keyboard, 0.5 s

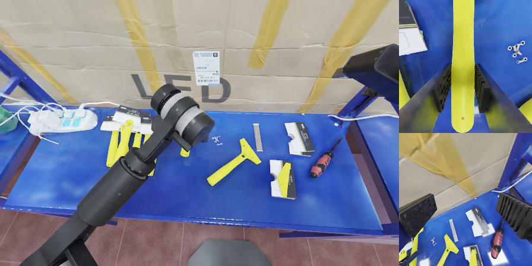R 358 319 323, 6 73 68, 87 31 -40, 79. L -55 512 282, 4 97 25, 99 0 -13, 26. Camera 559, -3 86 51, 100 3 0

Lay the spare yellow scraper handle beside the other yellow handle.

L> s2 x9
